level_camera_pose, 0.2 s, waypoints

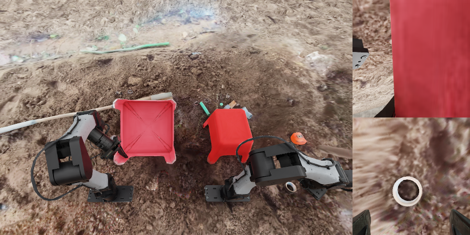R 541 822 198, 20 96 17, 63 0 -78, 74. L -231 779 296, 64 69 -34, 69 -33 64, 15. Camera 1296, 0 84 55, 100 0 0
R635705300520596517563500422074 L442695324564569466569467564015

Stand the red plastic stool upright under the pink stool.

R635706300520597517563501422074 L443694324566567467568466565000
